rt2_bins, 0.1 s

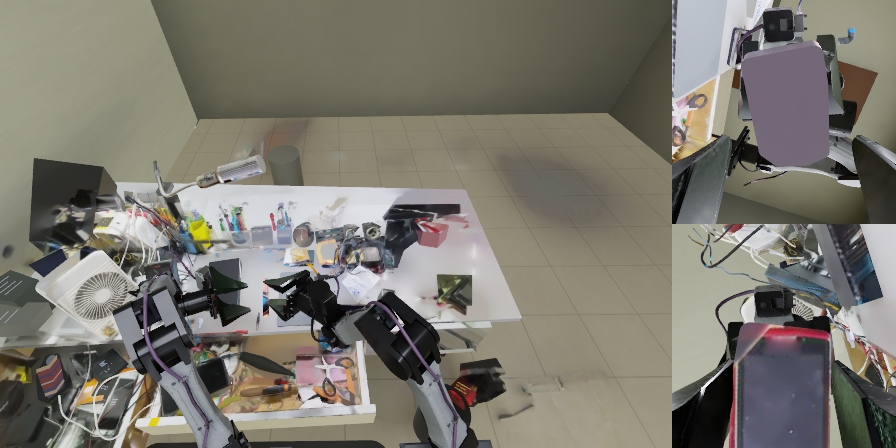R 389 197 112, 62 77 -17, -33 6 -94, 65. L 362 264 128, 44 -88 -20, 27 -9 96, 85. Camera -88 14 886, 69 -1 -73, -3 -100 -1

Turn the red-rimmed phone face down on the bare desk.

0 128 130 129 128 128 131 184 128 128 128 128 128 129 2
